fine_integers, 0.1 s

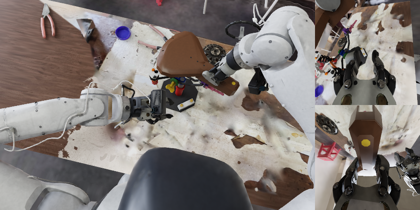R 489 -83 313, 11 29 -95, -93 37 1, 49. L 359 32 245, 31 -84 -44, -94 -22 -25, 31. Camera 159 27 868, 31 7 -95, 22 -98 0
48939,-8325,31325,-16131,23755,2650,4942,35913,3151,24487,16996,-15828,12970,3092

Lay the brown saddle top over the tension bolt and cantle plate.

49119,-8339,29873,-16334,23736,2265,884,35758,2850,24223,16805,-16597,13297,3003
